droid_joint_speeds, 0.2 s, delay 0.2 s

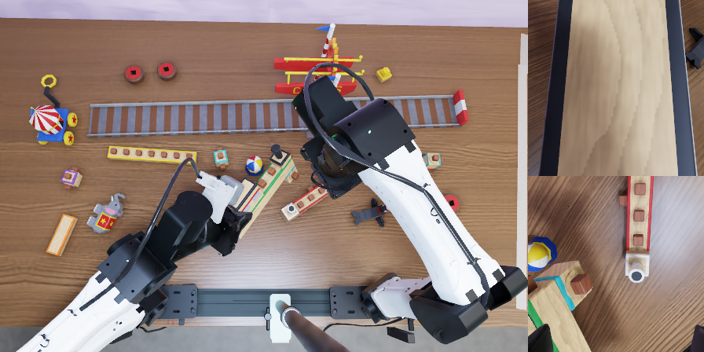R joints 32 90 99 -93 5 89, 240 -110 266, 13 -1 -99, -83 -56 -10, 56. L joints -44 46 36 -33 10 -21, 172 47 197, 42 -63 -66, -55 -75 37, 31. Camera 40 21 912, 28 -2 -96, 0 -100 2

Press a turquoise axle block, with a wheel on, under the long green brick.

[-0.17, -0.13, -0.33, 0.27, 0.41, 0.01, 0.42, 0.22, 0.13, -0.09, 0.27, 0.39, -0.34, 1.00]
